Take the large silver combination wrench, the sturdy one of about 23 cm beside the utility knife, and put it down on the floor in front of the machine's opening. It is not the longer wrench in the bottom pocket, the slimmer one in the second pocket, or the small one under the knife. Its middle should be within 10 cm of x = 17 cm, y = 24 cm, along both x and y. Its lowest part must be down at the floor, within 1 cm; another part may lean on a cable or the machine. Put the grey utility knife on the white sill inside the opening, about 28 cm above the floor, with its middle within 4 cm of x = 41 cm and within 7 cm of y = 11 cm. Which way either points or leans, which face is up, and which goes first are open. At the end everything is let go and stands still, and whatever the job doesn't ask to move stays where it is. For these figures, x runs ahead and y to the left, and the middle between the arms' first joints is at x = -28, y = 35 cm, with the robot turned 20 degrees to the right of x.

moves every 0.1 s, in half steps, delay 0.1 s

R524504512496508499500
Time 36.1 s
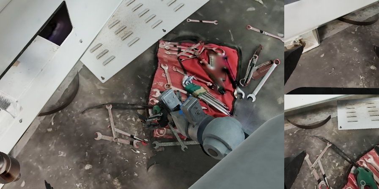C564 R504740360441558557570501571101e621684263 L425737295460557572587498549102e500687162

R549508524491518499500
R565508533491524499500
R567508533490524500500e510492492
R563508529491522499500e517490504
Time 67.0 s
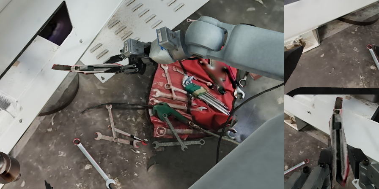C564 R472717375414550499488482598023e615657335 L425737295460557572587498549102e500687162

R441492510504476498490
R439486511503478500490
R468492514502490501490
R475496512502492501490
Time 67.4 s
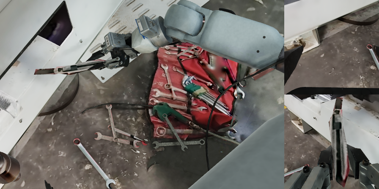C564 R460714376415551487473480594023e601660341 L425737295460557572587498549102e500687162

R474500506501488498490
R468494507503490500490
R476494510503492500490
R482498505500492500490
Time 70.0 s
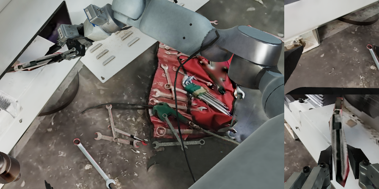C564 R431721384418552477461479590023e560661346 L425737295460557572587498549102e500687162

R486506502
R488506504
R488506506
R487506505
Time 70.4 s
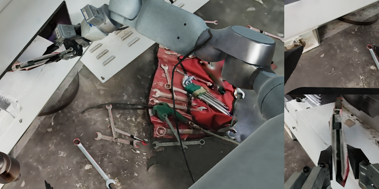C564 R428722384418552477461479590023e557660346 L425737295460557572587498549102e500687162

R490504503
hold
hold
hold
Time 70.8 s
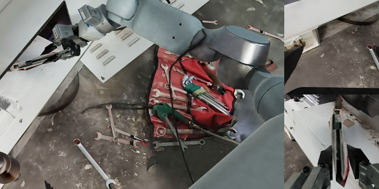C564 R427723385418552477461479590023e554660345 L425737295460557572587498549102e500687162

hold
R500498500500498500520
R500500500500498500520
R499500502500500500517
R501502498498500499506
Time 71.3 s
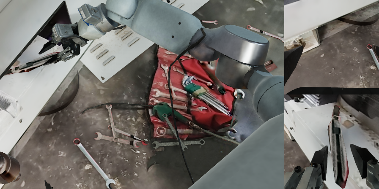C564 R426722385418552476461479589041e554659346 L425737295460557572587498549102e500687162

hold
hold
hold
R519490501
R536480501
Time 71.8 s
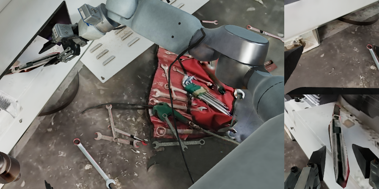C564 R427722385418552476460479590042e555659346 L425737295460557572587498549102e500687162

R555466502
R558458494
R557446491
R557442489
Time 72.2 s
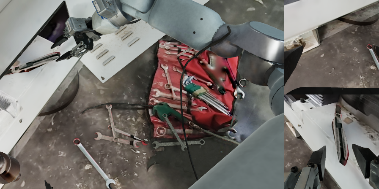C564 R438716386418553476461480590042e568659348 L425737295460557572587498549102e500687162

R555438487
R554436486
R531460487
R507486493
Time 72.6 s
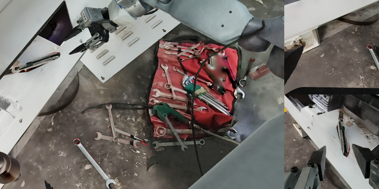C564 R450704385418552476461479590042e582656349 L425737295460557572587498549102e500687162

R499502492
R501502496
hold
hold
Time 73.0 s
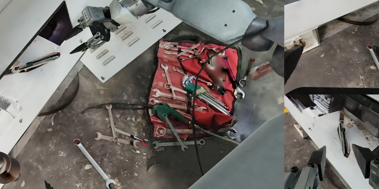C564 R449704384418552476461479590042e583656349 L425737295460557572587498549102e500687162

hold
hold
hold
hold
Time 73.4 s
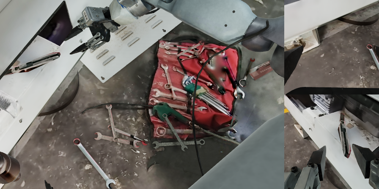C564 R449704384418552476460479589042e583656349 L425737295460557572587498549102e500687162

hold
hold
hold
hold
